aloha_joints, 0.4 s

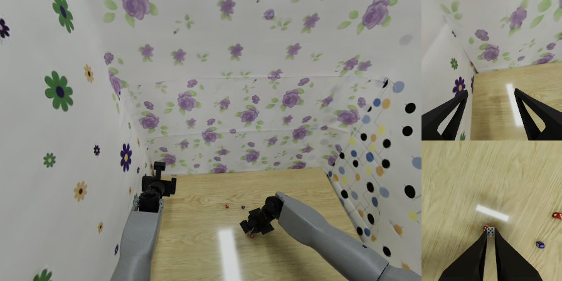R joints -18 -34 50 80 29 0 68, 441 -119 51, -17 35 -92, 90 44 0, 14. L joints -5 8 -1 -98 0 41 1, 605 275 209, 79 6 -60, -4 -99 -14, 89. Torso joints -100. Base. Camera 156 60 930, 69 0 -73, 0 -100 0
[-0.086, 0.148, -0.016, -1.713, -0.002, 0.708, 0.010, 0.99, -0.315, -0.588, 0.876, 1.398, 0.500, 0.000, 1.187, 0.16, -0.100, 0.000, 0.000, 0.000]

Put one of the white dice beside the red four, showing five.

[-0.086, 0.148, -0.016, -1.713, -0.002, 0.708, 0.010, 0.99, -0.244, -0.600, 0.755, 1.326, 0.282, 0.111, 1.148, 0.10, -0.100, 0.000, 0.000, 0.000]
